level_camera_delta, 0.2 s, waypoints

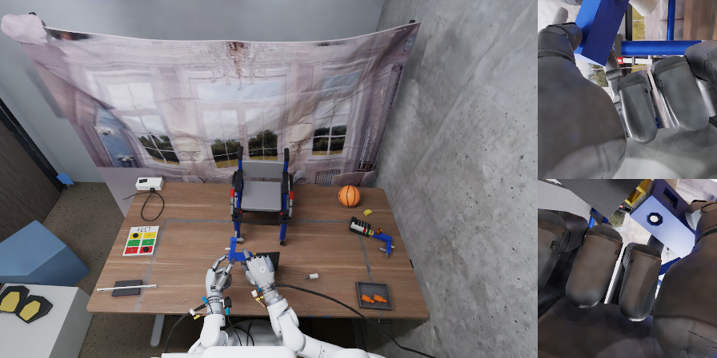R -66 1023 509, -41 57 72, -10 75 -65, 24, tips -53 -140 233, -51 -173 234, -25 -138 135, -4 -141 131, 14 -147 123. L -111 1010 496, 71 -28 65, -42 56 71, 23, tips -59 147 219, -60 181 221, -30 148 123, -9 149 120, 11 155 112. Camera 1244, 3 74 67, 100 -3 0

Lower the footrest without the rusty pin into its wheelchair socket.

R500500500500500500476t500500500i500500500m500500500 L500500500500500500477
